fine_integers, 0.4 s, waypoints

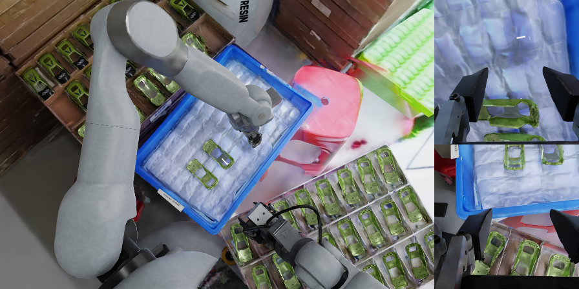R 251 69 224, -2 59 -81, 100 3 0, 59. L 419 234 143, 3 -4 -100, -14 -99 4, 57. Camera 150 85 1244, 16 17 -97, 73 -69 0
25134,6874,22416,-18315,-18787,-5959,5948,41862,23417,14307,30916,-2132,498,5726

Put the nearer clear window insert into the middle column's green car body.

25154,6883,22432,-18312,-18769,-5944,6120,43651,22799,14243,31316,1196,102,5790
